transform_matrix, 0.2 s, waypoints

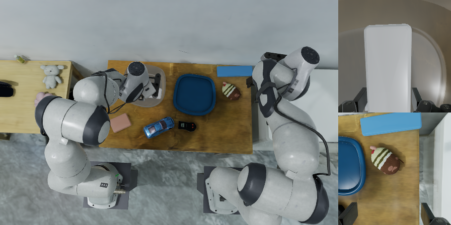R 438 -413 253, 0 14 -99, -3 -99 -14, 88. L 465 130 20, 0 0 -100, -100 9 0, 65. Camera 69 -19 1358, 21 0 -98, 4 -100 0
right matrix: 1.000 -0.028 -0.001 0.438 -0.028 -0.990 0.137 -0.413 -0.005 -0.137 -0.991 0.253; gripper: 0.088
left matrix: -0.095 -0.996 0.001 0.465 -0.996 0.095 -0.001 0.130 0.001 -0.001 -1.000 0.020; gripper: 0.065

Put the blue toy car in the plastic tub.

left matrix: -0.096 -0.995 0.001 0.464 -0.995 0.096 -0.003 0.129 0.003 -0.001 -1.000 0.030
